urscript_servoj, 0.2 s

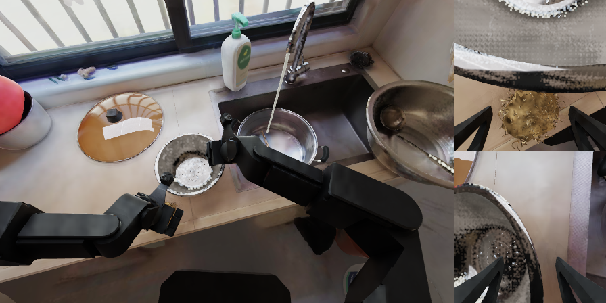R joints -78 20 80 -88 -107 -44 45, 538 24 247, 31 49 -81, 32 -86 -40, 59. L joints 90 -43 -101 130 103 66 -58, 354 163 221, 16 -6 -99, -34 -94 0, 87. Camera 247 -35 811, 47 4 -88, 4 -100 -2
servoj([-1.3586, 0.3460, 1.4044, -1.5355, -1.8639, -0.7647, 0.7932]) # right
rq_move(105) # right
servoj([1.5635, -0.7578, -1.7681, 2.2650, 1.7928, 1.1489, -1.0184]) # left
rq_move(33) # left

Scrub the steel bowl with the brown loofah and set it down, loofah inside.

servoj([-1.3581, 0.3475, 1.4077, -1.5266, -1.8601, -0.7625, 0.7936]) # right
rq_move(102) # right
servoj([1.5668, -0.7573, -1.7784, 2.2629, 1.7840, 1.1381, -1.0202]) # left
rq_move(30) # left
